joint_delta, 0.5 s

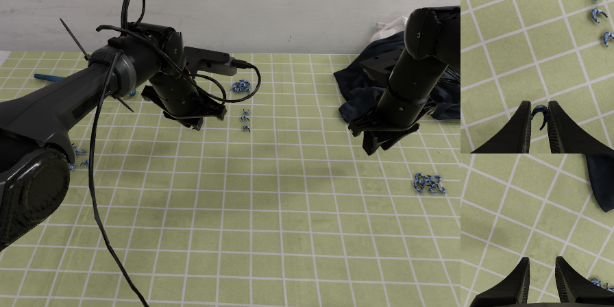R joints 9 123 -102 2 65 -14, 460 -226 63, 13 5 -99, 36 -93 0, 24. L joints -19 135 -119 -3 54 1, 527 86 57, 36 -14 -92, -38 -93 0, 12. Camera 11 18 525, 68 0 -73, 0 -100 -1

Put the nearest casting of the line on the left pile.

R572553424508452531501 L583452575494532522488
